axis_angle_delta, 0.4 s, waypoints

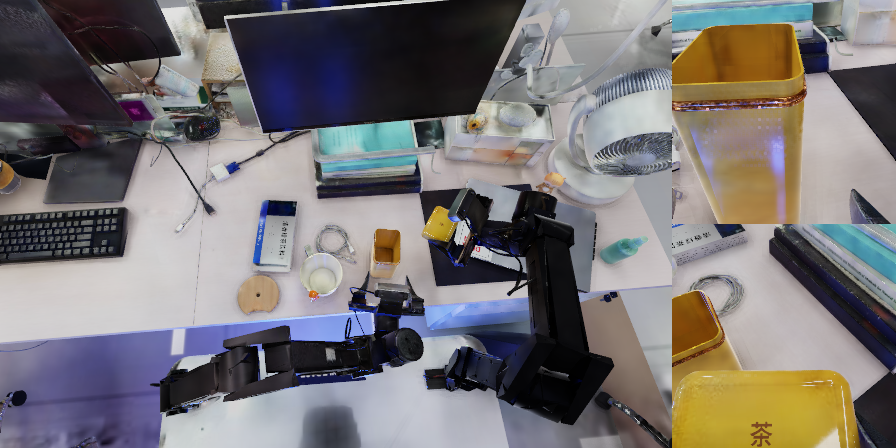R 303 -283 162, 46 68 -57, 82 -57 -3, 83. L 218 -162 66, 97 -16 -20, -16 -99 -2, 87. Camera 3 -45 890, 40 -1 -91, -6 -100 -2

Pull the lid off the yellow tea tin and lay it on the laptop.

right position: 1.6 -5.7 -2.3; rotation: 0.00 -0.01 -1.00 19.0; gripper: 6.8
left position: -1.2 2.8 2.7; rotation: 0.22 0.85 -0.47 14.8; gripper: 8.7
